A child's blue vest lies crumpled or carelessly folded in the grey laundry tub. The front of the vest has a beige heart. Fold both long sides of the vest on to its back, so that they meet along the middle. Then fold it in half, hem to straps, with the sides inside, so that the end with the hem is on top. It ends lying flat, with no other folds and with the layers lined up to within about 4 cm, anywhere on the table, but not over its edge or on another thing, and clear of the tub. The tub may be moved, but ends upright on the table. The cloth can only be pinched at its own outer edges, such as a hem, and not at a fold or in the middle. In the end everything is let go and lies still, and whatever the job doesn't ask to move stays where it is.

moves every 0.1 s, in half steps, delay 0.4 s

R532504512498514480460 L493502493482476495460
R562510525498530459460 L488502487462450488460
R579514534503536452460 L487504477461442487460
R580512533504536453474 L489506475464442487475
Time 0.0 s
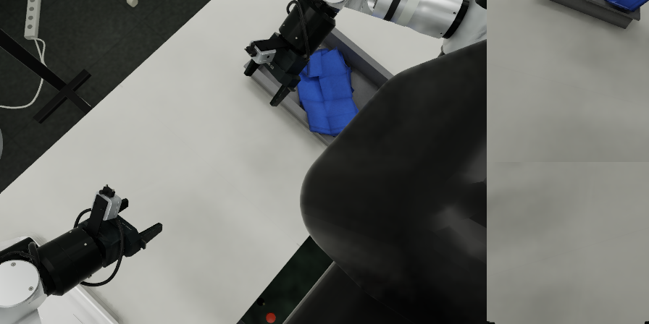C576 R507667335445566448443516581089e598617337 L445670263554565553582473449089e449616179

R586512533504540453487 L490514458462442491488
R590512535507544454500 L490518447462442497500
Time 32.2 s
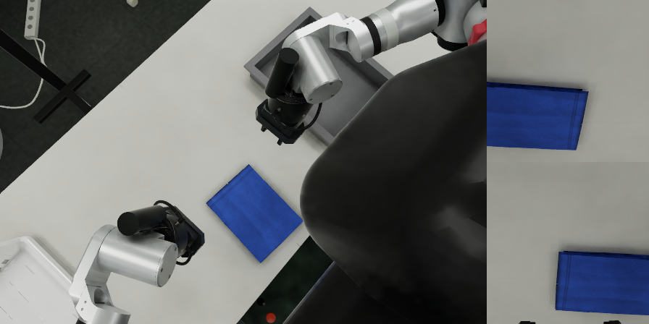C576 R515687314482596480576501435039e587608343 L468687259518596520425500566039e445611184

hold
hold
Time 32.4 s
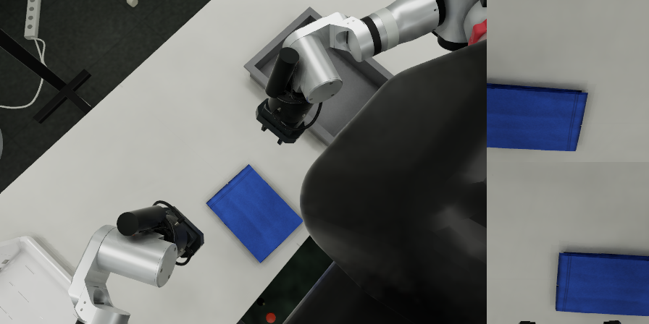C576 R515687314482596480576501435039e587608343 L467687259517596520424500566039e445611184

hold
hold
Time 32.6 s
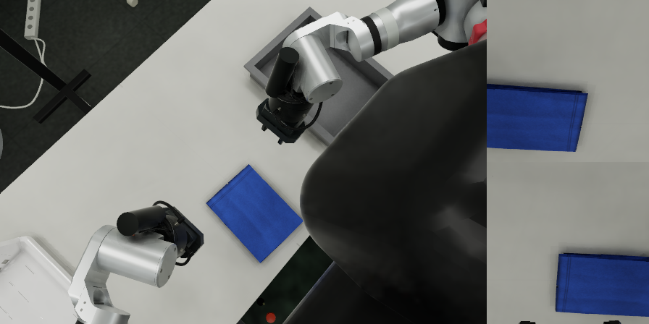C576 R516687314482596480576500435039e587608343 L467687259517596520424500566039e445611184

hold
hold
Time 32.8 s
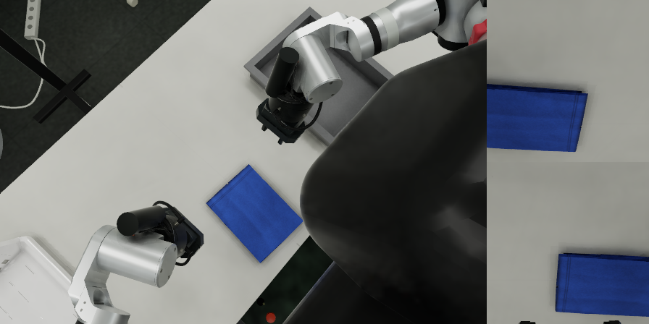C576 R516687314482596480576500435039e587608343 L467687259517596520424500566039e445611184

hold
hold
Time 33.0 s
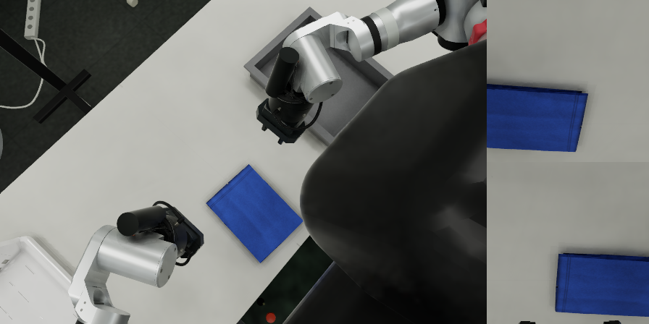C576 R516687314483596480576500435039e587608343 L467687259517596520424500566039e445611184

hold
hold
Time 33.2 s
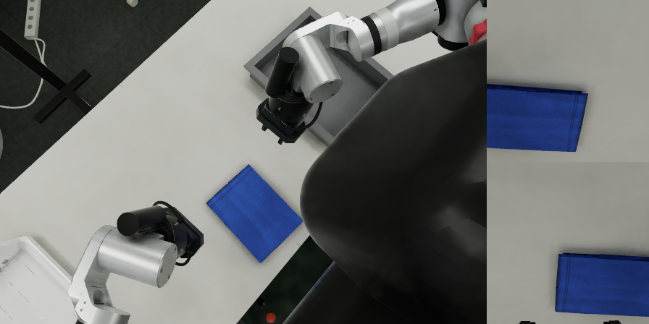C576 R516687314483596480576500435039e587608343 L467687259517596520424500566039e445611184

hold
hold
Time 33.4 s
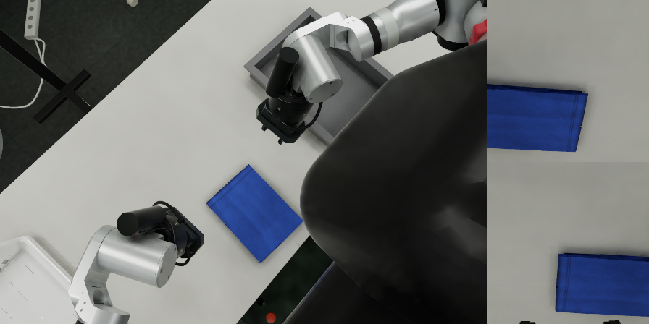C576 R516687314482596480576500435039e587608343 L467687259517596520424500566039e445611184

done
